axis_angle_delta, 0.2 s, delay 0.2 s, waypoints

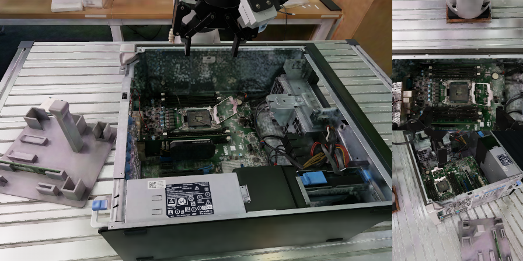R 319 -29 214, -11 -2 -99, 4 100 -3, 88. Camera 749 -133 505, -63 13 -77, 13 99 7

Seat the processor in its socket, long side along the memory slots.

position: 0.5 -1.4 0.0; rotation: 0.05 -0.07 1.00 11.2; gripper: 4.6
